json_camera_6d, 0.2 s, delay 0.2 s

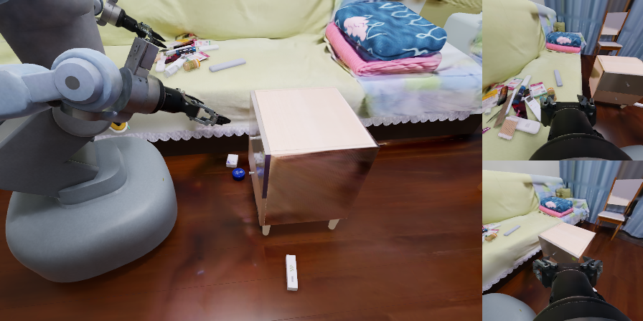R -60 -119 642, 61 3 79, 68 50 -54, 103. L -327 -499 1111, 77 28 57, 27 67 -69, 75. Camera 543, -1 -73 -68
{"right": {"position": [-0.060, -0.119, 0.642], "rotation": [0.414, -0.865, -0.283, 0.676, 0.500, -0.541], "gripper": 0.103}, "left": {"position": [-0.327, -0.499, 1.111], "rotation": [0.576, -0.689, -0.440, 0.274, 0.670, -0.690], "gripper": 0.075}}

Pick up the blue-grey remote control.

{"right": {"position": [-0.060, -0.119, 0.642], "rotation": [0.414, -0.865, -0.283, 0.676, 0.500, -0.541], "gripper": 0.103}, "left": {"position": [-0.273, -0.489, 1.149], "rotation": [0.566, -0.719, -0.405, 0.355, 0.655, -0.667], "gripper": 0.075}}
